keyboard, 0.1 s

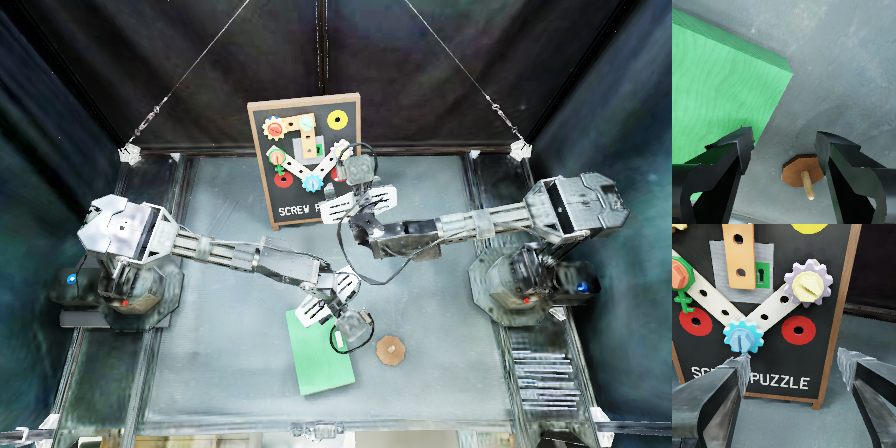R 24 699 444, -23 46 86, 96 0 26, 59. L 7 875 219, 25 97 -7, 76 -15 64, 42. Camera 962, 0 90 44, 100 0 0

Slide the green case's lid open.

R> a2 r2 w2 i1 L> d1 f1 s8 i1 e4 j2 x1
